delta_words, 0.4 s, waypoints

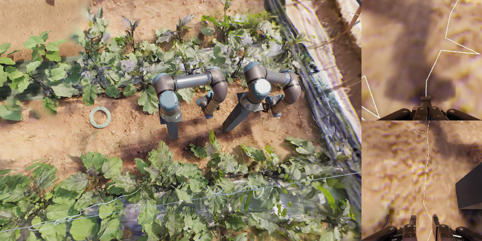R 399 1848 729, 38 92 -5, 13 -11 -99, 27. L 900 2004 757, -36 93 -7, -45 -11 88, 1. Camera 2102, 0 95 30, 100 0 0

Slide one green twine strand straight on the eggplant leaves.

R right 0 close 1 L right 3 up 1 tipaway 0 close 1
